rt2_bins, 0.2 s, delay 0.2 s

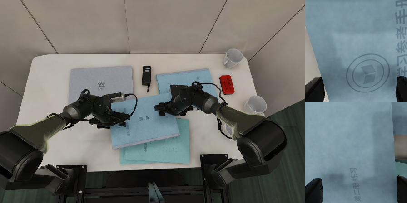R 258 -117 94, 5 23 -97, 5 -97 -23, 67. L 210 111 86, -6 -22 -97, 4 -97 22, 68. Camera -8 1 864, 38 -6 -92, -4 -100 5

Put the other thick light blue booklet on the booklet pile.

0 132 105 128 128 129 130 85 132 104 129 127 127 131 83
